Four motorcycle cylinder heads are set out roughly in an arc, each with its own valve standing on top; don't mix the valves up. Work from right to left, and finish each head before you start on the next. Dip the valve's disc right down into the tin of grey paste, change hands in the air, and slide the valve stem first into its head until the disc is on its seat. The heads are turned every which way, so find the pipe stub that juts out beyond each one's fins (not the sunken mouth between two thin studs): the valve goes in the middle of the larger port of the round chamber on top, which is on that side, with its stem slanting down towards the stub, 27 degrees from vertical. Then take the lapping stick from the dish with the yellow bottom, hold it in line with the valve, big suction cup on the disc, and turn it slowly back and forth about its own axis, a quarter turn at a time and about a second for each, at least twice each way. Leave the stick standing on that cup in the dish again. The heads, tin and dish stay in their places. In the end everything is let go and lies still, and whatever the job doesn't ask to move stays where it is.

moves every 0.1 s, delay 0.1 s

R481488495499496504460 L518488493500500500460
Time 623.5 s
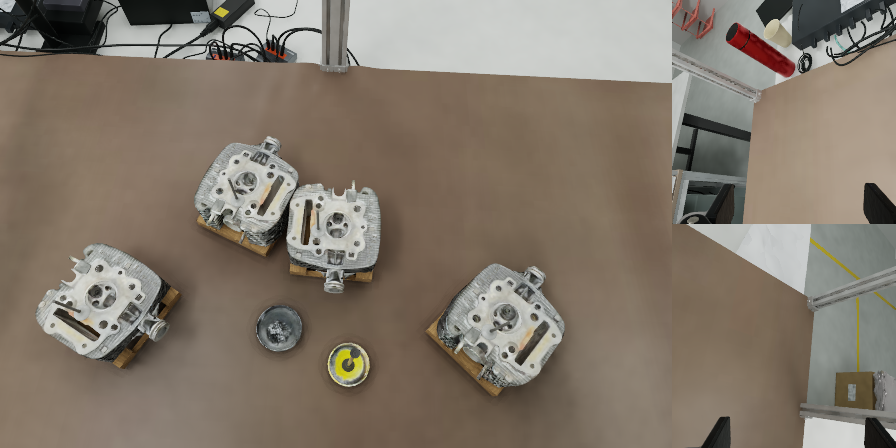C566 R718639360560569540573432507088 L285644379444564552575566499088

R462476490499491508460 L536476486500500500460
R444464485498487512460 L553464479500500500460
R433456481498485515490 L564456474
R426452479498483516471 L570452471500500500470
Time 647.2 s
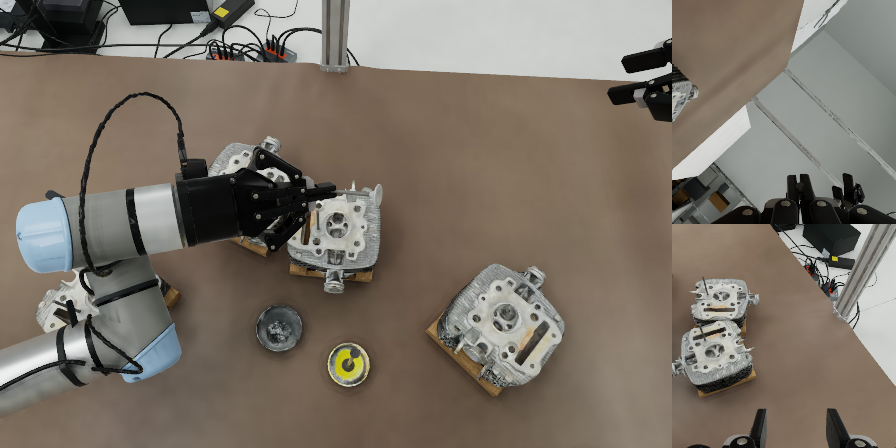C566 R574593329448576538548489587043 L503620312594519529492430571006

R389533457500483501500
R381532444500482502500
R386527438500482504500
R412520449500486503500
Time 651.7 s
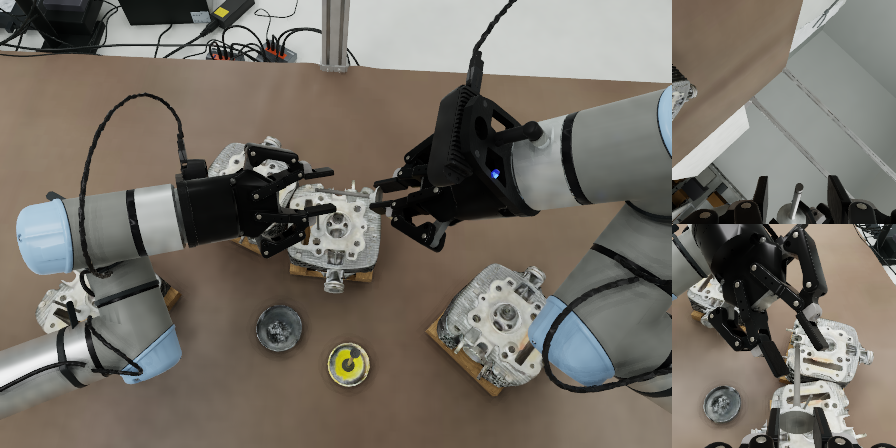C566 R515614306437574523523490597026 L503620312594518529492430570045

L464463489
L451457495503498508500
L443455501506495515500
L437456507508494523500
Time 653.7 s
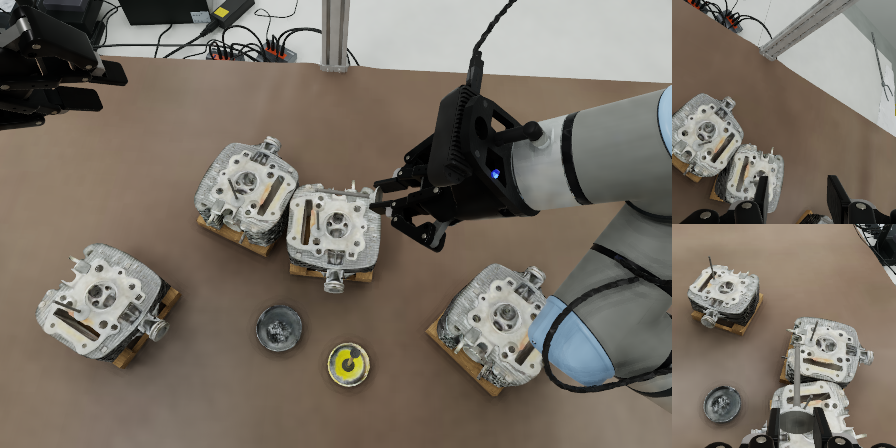C566 R515614306437574523523490597026 L449584319550571550583444498044

L500498500542561543500
L500498501538554538500
L500498501533547533500
L500499501523533523500
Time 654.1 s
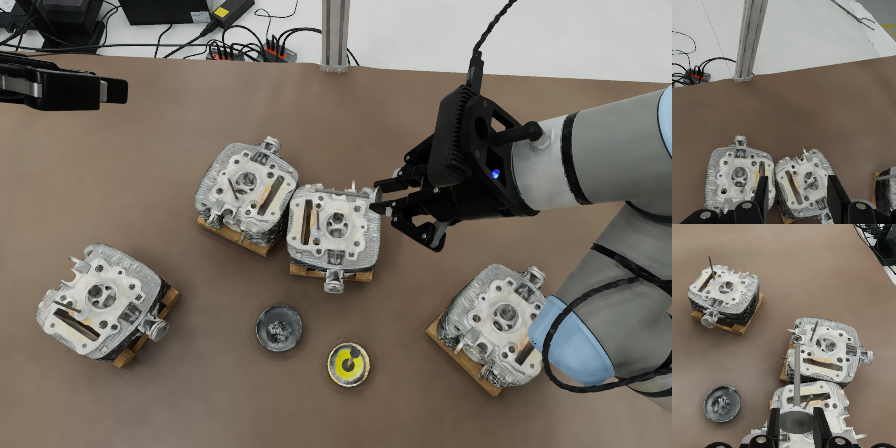C566 R515614306437574523523490597026 L449583319550571550581482445044

L500499501515520515500
L500499501508511508500
L500499500504505504500
L500499499502503502500
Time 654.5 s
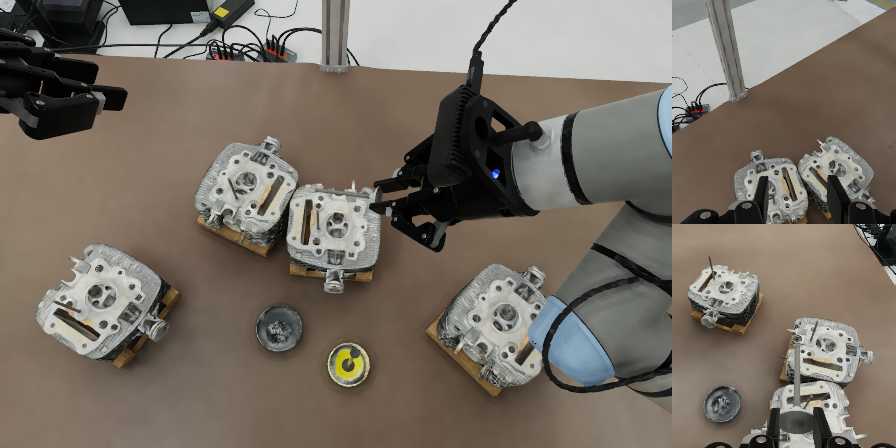C566 R515614306437574523523490597026 L448583319549571550572499431044

hold
hold
hold
hold
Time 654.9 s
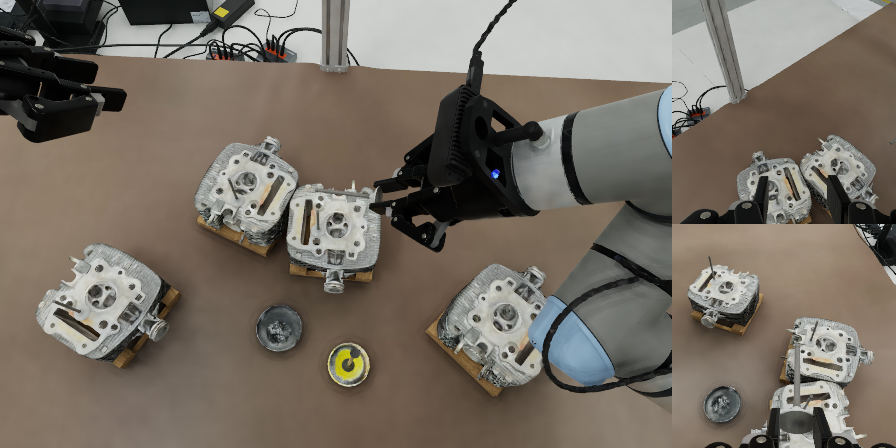C566 R515614306437574523523490597026 L448583319550571550571501429044

R501501499
R502503498497503500490
R505507497494506500490
R508512495490511499490
R512517492486515499490
R516522490483520498490
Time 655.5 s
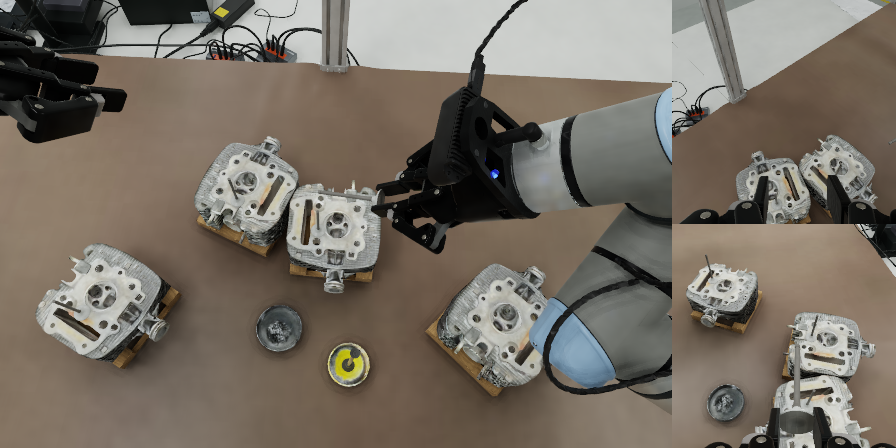C566 R517617305438575522529495596026 L448583319550571550571500430044

R520526487480524498490
R524530485477529497490
R527534482474533496490
R531537480473536496490
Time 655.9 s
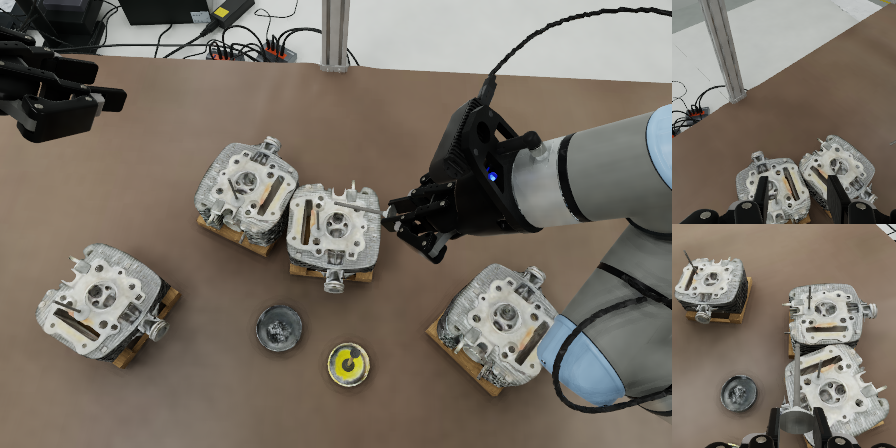C566 R522623302444580521548511587026 L448583319550571550571500430044

R534539478472539495490
R537540475471542494490
R540540473471545494490
R542540471472547493490
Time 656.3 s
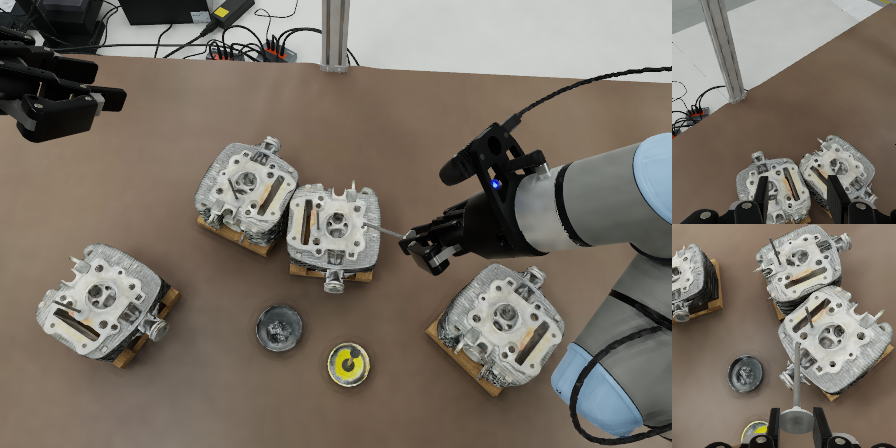C566 R530633297455587517574526562026 L448583319550571550571500430044

R544539470473548492490
R546538469474549491490
R547536468476549490490
R548534468478549490490
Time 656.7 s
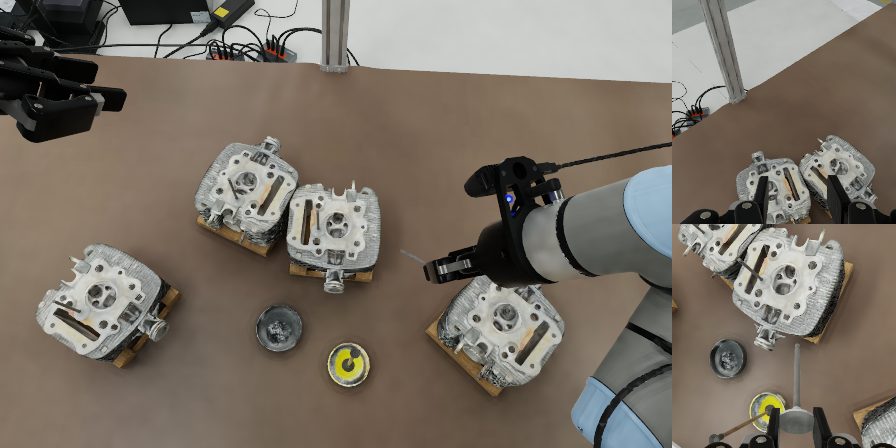C566 R541643290467594512593530521025 L448583319550571550571500430044

R548532467480548489490
R547529468482546489490
R546526469484544489490
R544522470486542489490
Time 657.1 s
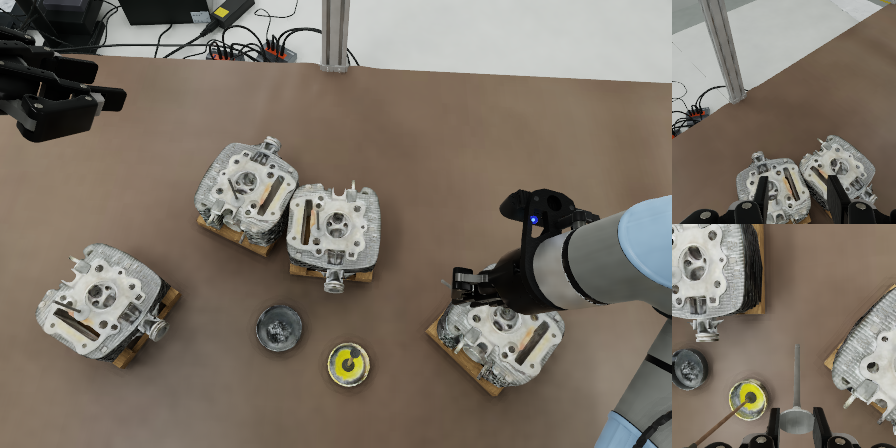C566 R552650282479598507595522479025 L448583319550571550571500430044

R541519472488539489490
R538516474490535490490
R533513477492531491490
R528510480494526492490
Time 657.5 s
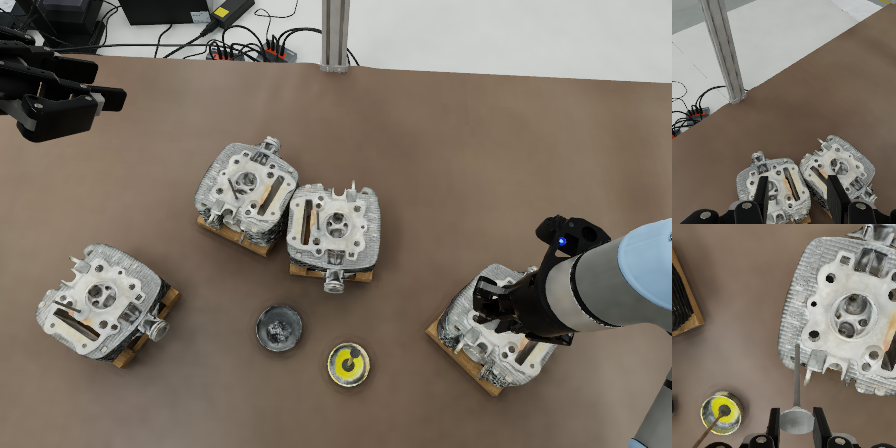C566 R562655276490599502585510448025 L448583319550571550571500430044

R523508484496520493490
R516505489497514495490
R510503493498509497490
R506501496499505498490
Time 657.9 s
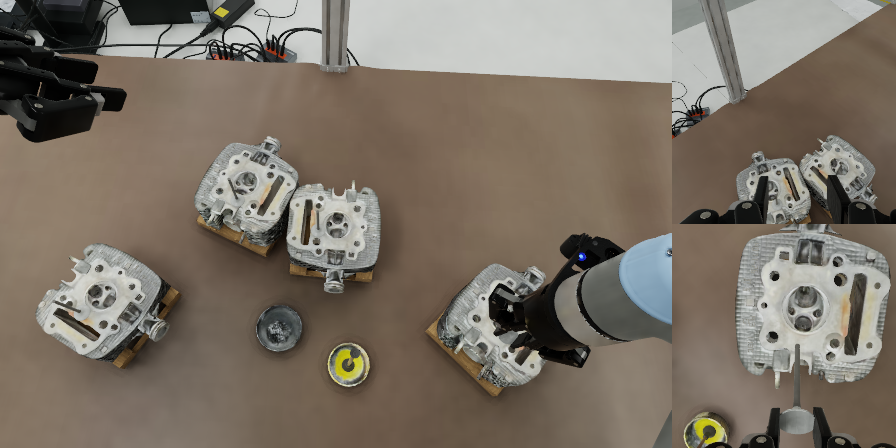C566 R567657272495600499576503435025 L448583319550571550571500430044

R503500498
hold
hold
hold
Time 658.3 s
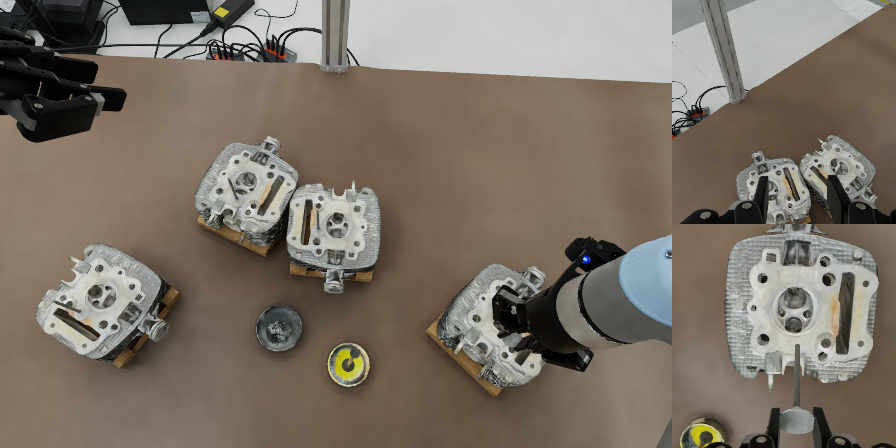C566 R568657272496600499574502433025 L448583319550571550571500430044

hold
R506513509
R521538527502500500490
R529551535
R527545532
R521533523
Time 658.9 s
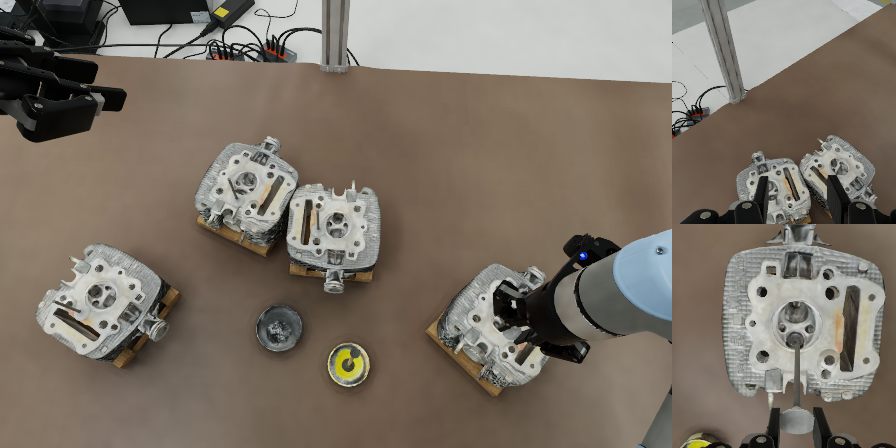C566 R571664276496600500574503433025 L448583319550571550571500430044

R513519513
R507510507
R504505504
R502502502
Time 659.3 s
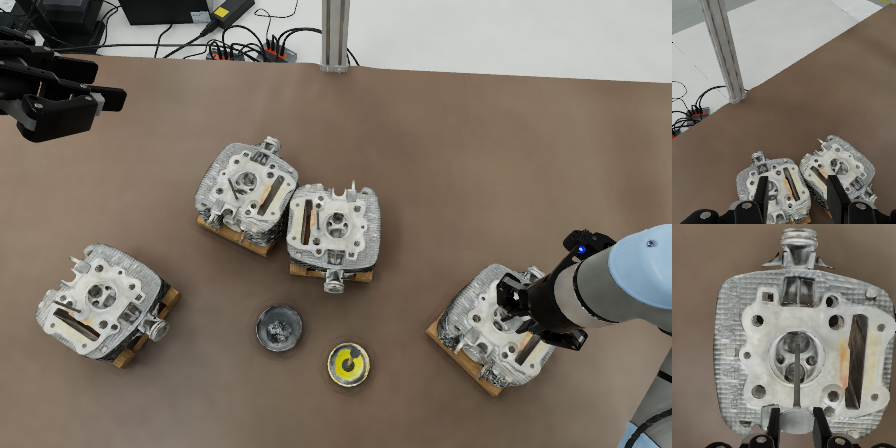C566 R575670280496600501574503433025 L448583319550571550571500430044

R501501501
hold
hold
hold
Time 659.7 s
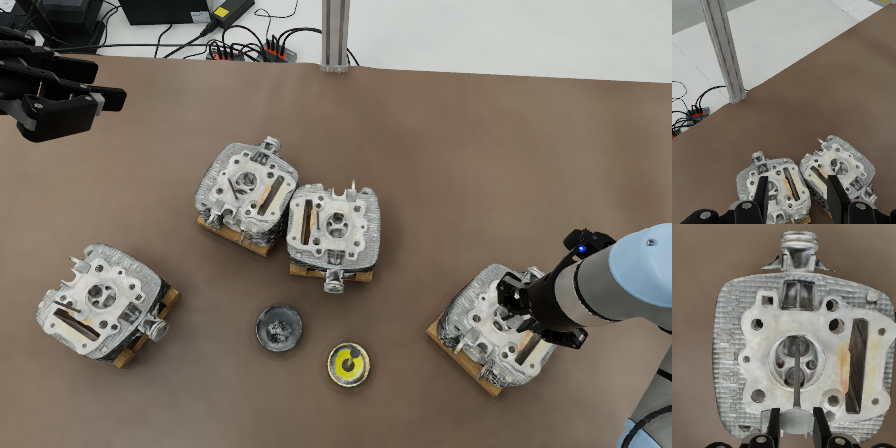C566 R575670280496600501574503433025 L448583319550571550571500430044

R500500500
R500501501
R500502501
R500502502
R500503502
R500503502
R500504502
R501504502
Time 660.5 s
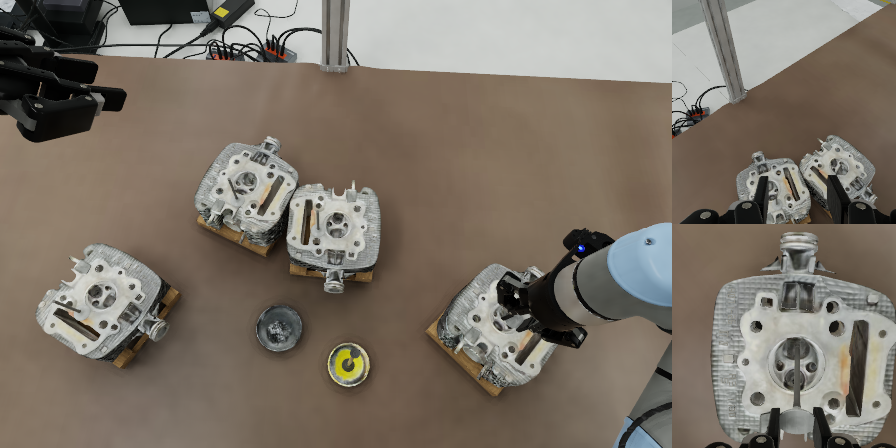C566 R576671281496600501574503433025 L448583319550571550571500430044

R501505502
R501505502
R502506502
R502507503
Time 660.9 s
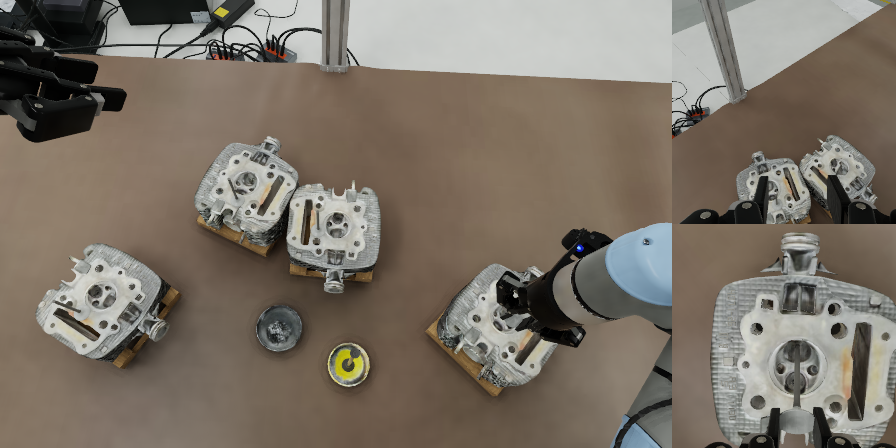C566 R576672281496600501574503433025 L448583319550571550571500430044

R503507503
R503508503
R503508503
R503509503
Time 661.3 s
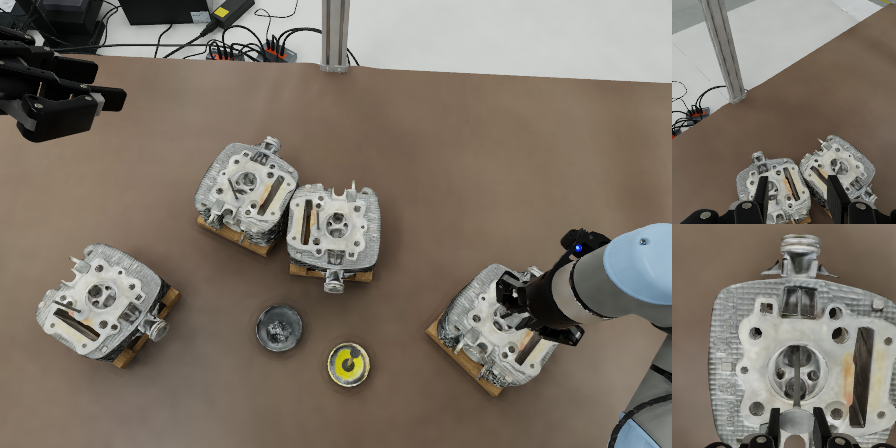C566 R576674282496600501574503433025 L448583319550571550571500430044

R503509503
R503510504
R504510504
R504511504
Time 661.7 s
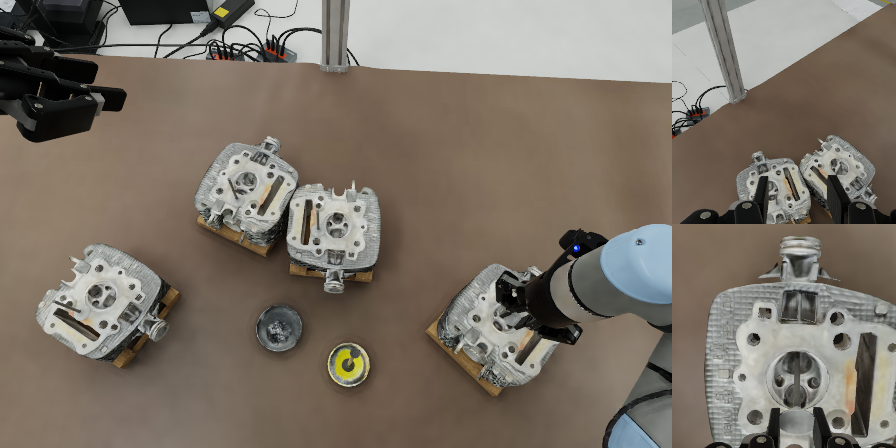C566 R577676283496600501574503433025 L448583319550571550571500430044

R504511504
R504511504
R503509503
R503509503
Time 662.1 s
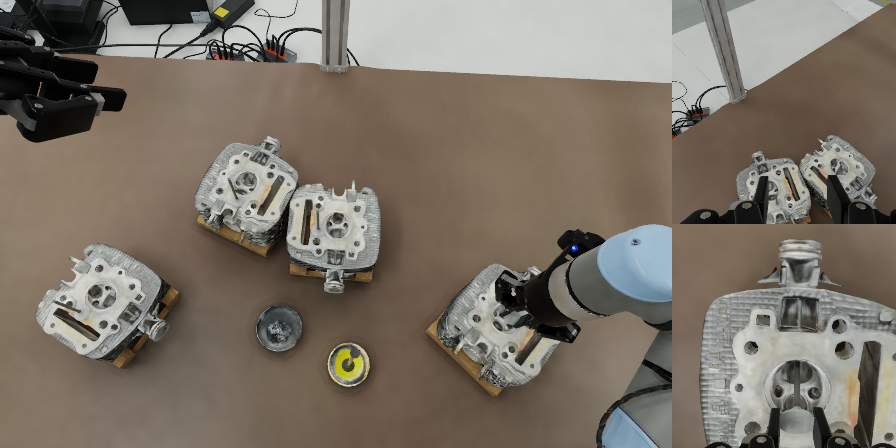C566 R578679284496600501574503433025 L448583319550571550571500430044

R503508503
R503508503
R502506502
R502506502
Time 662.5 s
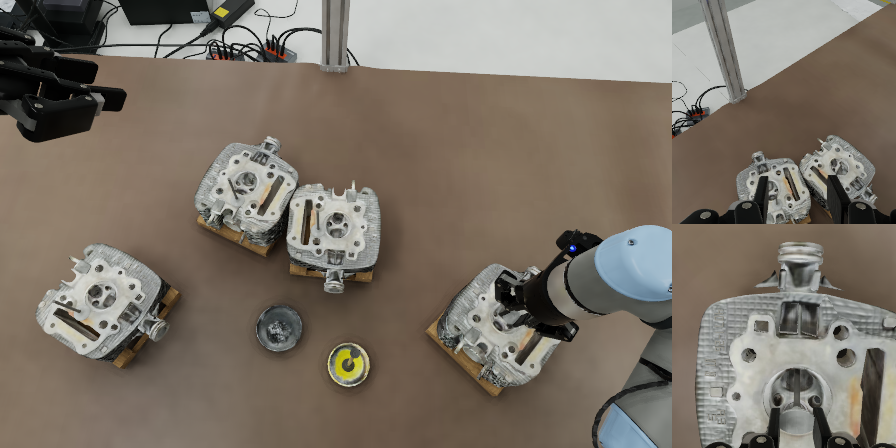C566 R579681284496600501574503433025 L448583319550571550571500430044

R502505502
R502505502
R502505502
R501504502
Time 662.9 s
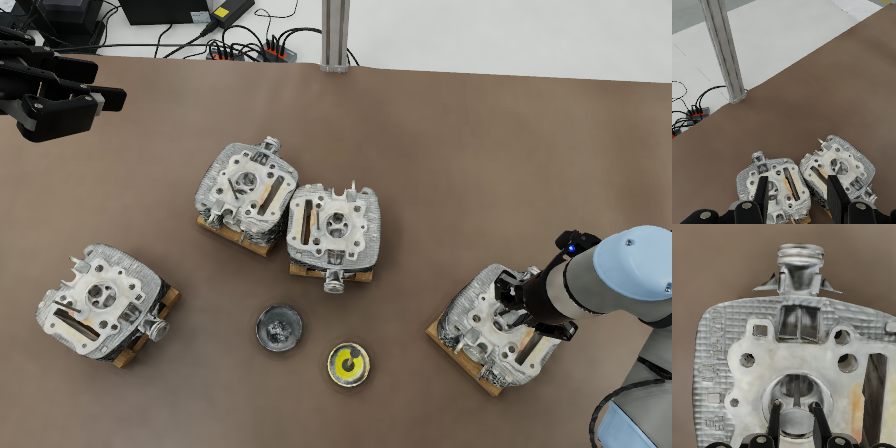C566 R579682285496600501574503433025 L448583319550571550571500430044

R501504502
R501504501
R501504502
R501504502
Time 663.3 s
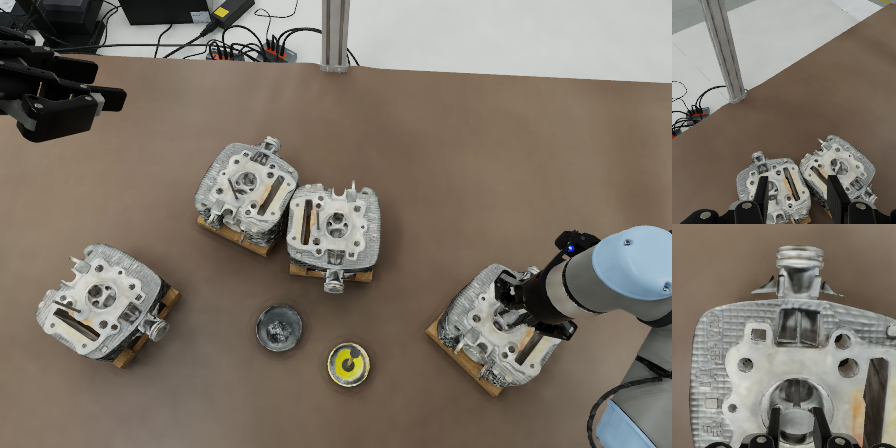C566 R579683285496600501574503433025 L448583319550571550571500430044

R501503501
R501503501
R500503501
R501504502
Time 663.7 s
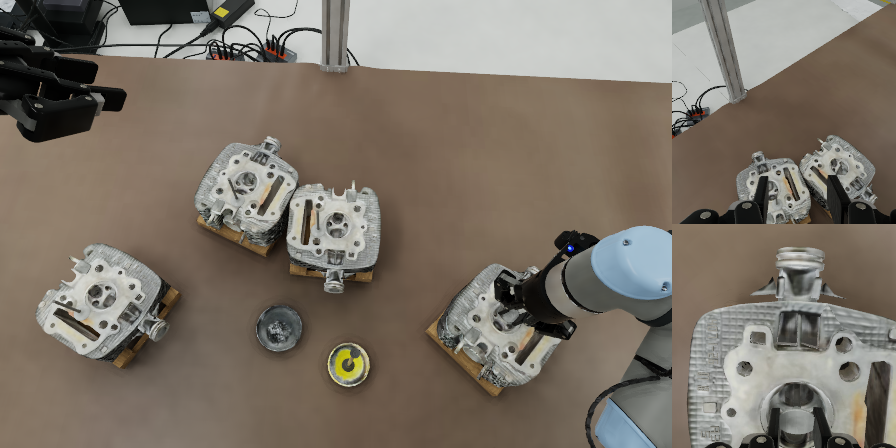C566 R580683285496600501574503433025 L448583319550571550571500430044

R501503501
R501503501
R500503501
R500502501
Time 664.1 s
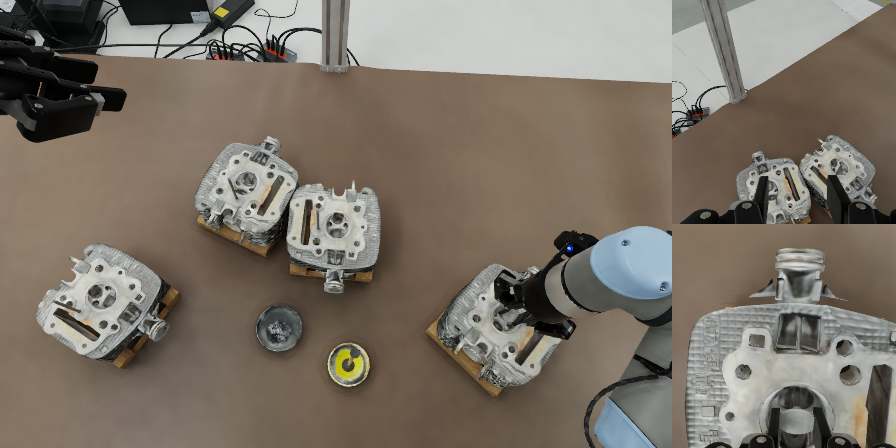C566 R580684286496600501574503433025 L448583319550571550571500430044

R500502501
hold
hold
hold
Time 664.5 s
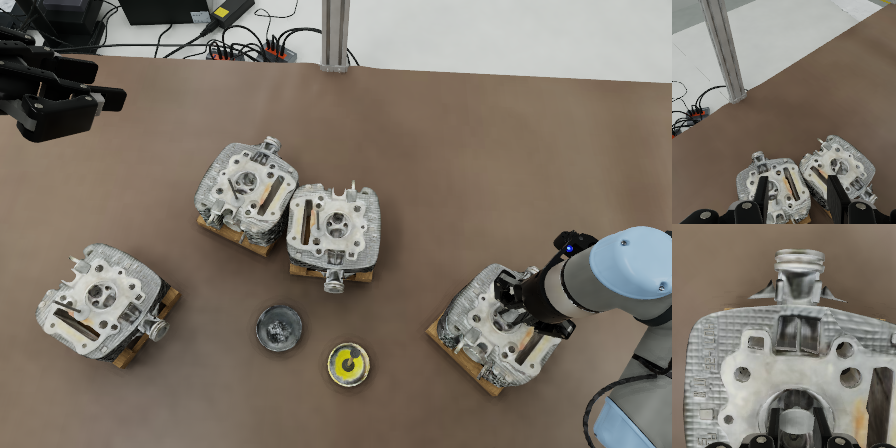C566 R580685286496600501574503433025 L448583319550571550571500430044

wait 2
R500500500501499500518
R500499500501499500518
R500500500501499500518
R500500499500500500518
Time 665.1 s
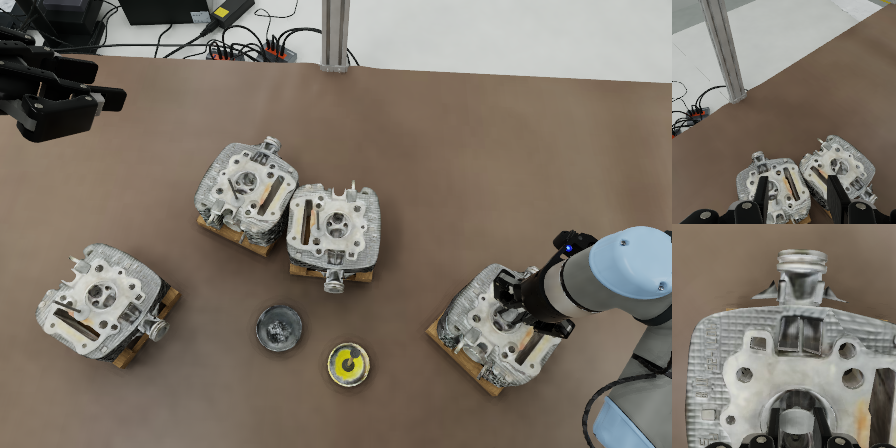C566 R580685286496600501574504433032 L448583319550571550571500430044

R500490499500500500512
R500480499
R486465495500493499500
R472454493500485499500
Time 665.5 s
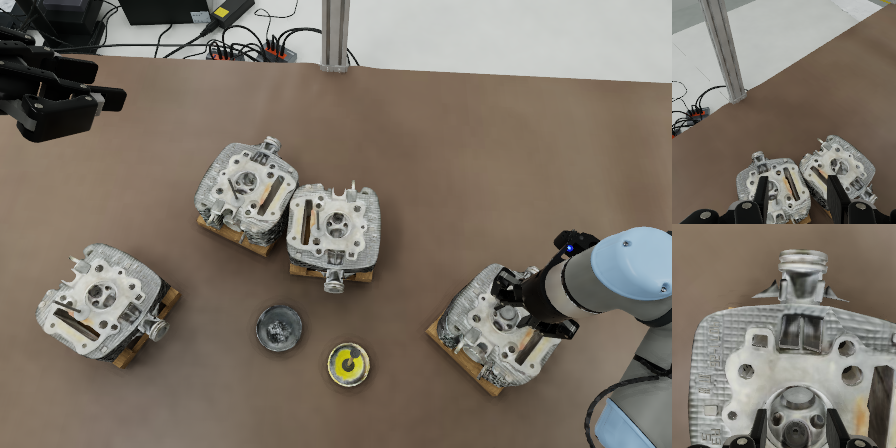C566 R580682286496600502575504434043 L448583319550571550571500430044

R458446489500478499500
R449441487500474499500
R444439485500471499500
R442438484500470499500
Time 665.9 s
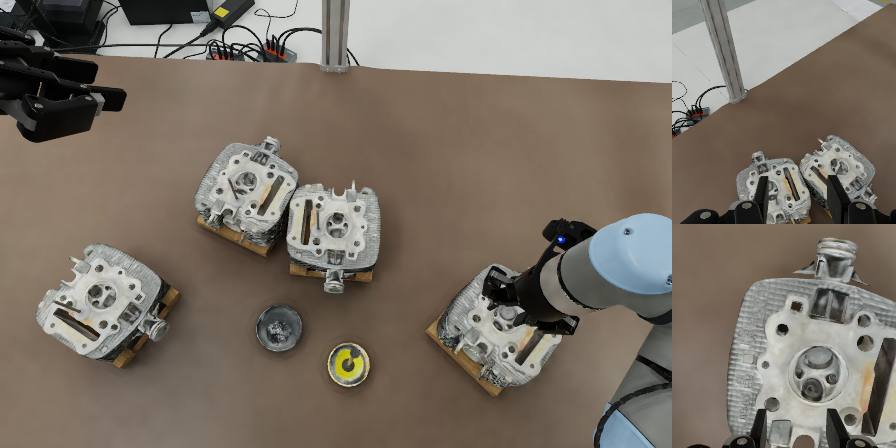C566 R570669283497600501586503449043 L448583319550571550571500430044

R455452488500477499500
R469467491500484500500
R483481495500491500500
R491490497500496500500
